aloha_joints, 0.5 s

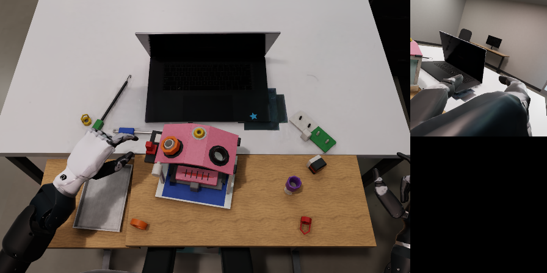R joints -7 -25 -19 -11 -3 5 0, 443 -370 229, 78 63 7, 57 -75 33, 50, tips 11 85 165, 12 154 178, -5 101 117, -19 108 113, -38 117 110. L joints -20 41 -17 -10 28 -14 4, 452 176 191, 46 -72 -53, 50 -28 82, 34, tips 10 102 158, 11 159 162, 26 112 111, 34 109 111, 57 108 108. Camera 133 -19 880, 47 4 -88, 9 -100 0
[-0.343, 0.712, -0.291, -0.172, 0.491, -0.247, 0.076, 0.53, 0.010, 0.102, 0.158, 0.011, 0.159, 0.162, 0.026, 0.112, 0.111, 0.034, 0.109, 0.111, 0.057, 0.108, 0.108, -0.118, -0.438, -0.328, -0.192, -0.049, 0.092, -0.003, 0.77, 0.011, 0.085, 0.165, 0.012, 0.154, 0.178, -0.005, 0.101, 0.117, -0.019, 0.108, 0.113, -0.038, 0.117, 0.110]

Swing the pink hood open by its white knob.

[-0.331, 0.800, -0.425, -0.224, 0.832, -0.259, 0.309, 0.63, 0.010, 0.102, 0.158, 0.011, 0.159, 0.162, 0.026, 0.112, 0.111, 0.034, 0.109, 0.111, 0.057, 0.108, 0.108, -0.118, -0.438, -0.328, -0.192, -0.049, 0.092, -0.003, 0.74, 0.011, 0.085, 0.165, 0.012, 0.154, 0.178, -0.005, 0.101, 0.117, -0.019, 0.108, 0.113, -0.038, 0.117, 0.110]
